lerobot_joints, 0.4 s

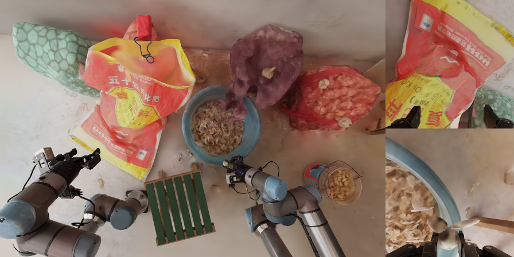R joints 106 -117 135 -124 -70 -51, 267 -120 227, 15 41 -90, -94 34 0, 28. L joints 72 -127 111 -102 -82 -15, 374 486 438, 48 -1 -88, 2 100 0, 87. Camera 420 72 1095, 5 -2 -100, -2 -100 1
{"right_j1.pos": 106.0, "right_j2.pos": -117.3, "right_j3.pos": 135.4, "right_j4.pos": -123.6, "right_j5.pos": -69.7, "right_j6.pos": -50.8, "right_grip.pos": 32, "left_j1.pos": 71.5, "left_j2.pos": -126.5, "left_j3.pos": 111.4, "left_j4.pos": -102.2, "left_j5.pos": -81.9, "left_j6.pos": -14.5, "left_grip.pos": 100}

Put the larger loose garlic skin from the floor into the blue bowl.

{"right_j1.pos": 99.0, "right_j2.pos": -98.7, "right_j3.pos": 130.5, "right_j4.pos": -137.4, "right_j5.pos": -70.8, "right_j6.pos": -49.0, "right_grip.pos": 0, "left_j1.pos": 71.5, "left_j2.pos": -126.5, "left_j3.pos": 111.4, "left_j4.pos": -102.2, "left_j5.pos": -81.9, "left_j6.pos": -14.5, "left_grip.pos": 100}
